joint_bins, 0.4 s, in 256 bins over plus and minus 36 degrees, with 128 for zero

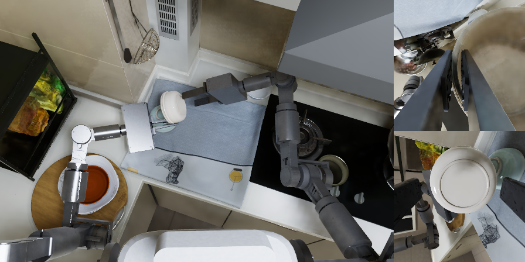R joints 148 -100 -74 -42 45 96 -4, 590 15 202, 0 89 -45, 18 -44 -88, 87. L joints -102 -97 97 -94 -67 74 -92, 532 79 138, 23 -95 -18, 93 17 33, 7. Camera 12 32 1244, 40 -3 -92, -2 -100 2

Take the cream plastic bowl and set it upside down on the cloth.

127 125 127 132 128 124 125 236 128 128 128 128 128 128 128 0
